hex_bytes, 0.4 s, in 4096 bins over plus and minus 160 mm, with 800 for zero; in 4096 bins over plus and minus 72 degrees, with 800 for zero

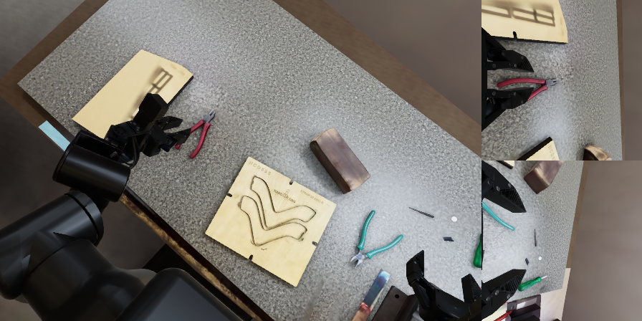R 462 776 -57, 39 59 71, 88 -3 -47, 103. L -163 863 288, 45 79 43, 68 1 -73, 31. Camera 930, 0 98 22, 100 0 0

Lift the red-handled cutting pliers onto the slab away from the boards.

8008008008008008000007757F2A047F07FE813B40
